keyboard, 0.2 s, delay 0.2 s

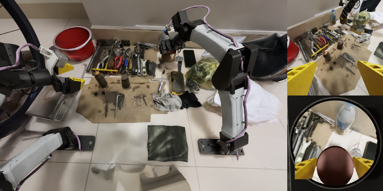R 153 490 580, -19 84 51, 93 0 36, 87. L -286 368 288, 60 57 56, 69 0 -73, 94. Camera 613, -1 89 46, 100 1 0

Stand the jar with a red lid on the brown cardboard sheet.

R> a21 s21 q3 x41
